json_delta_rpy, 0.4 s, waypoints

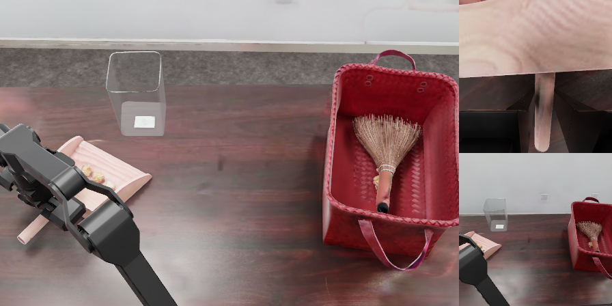R 394 204 40, 6 -1 -100, -80 -60 -4, 18. Camera -287 37 1074, 55 -18 -81, -31 -95 0

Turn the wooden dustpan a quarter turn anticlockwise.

{"arm": {"position": {"x": -46.8, "y": -11.6, "z": 0.0}, "rotation": {"roll": -0.1, "pitch": -0.2, "yaw": 26.7}, "grip": 0.00}}
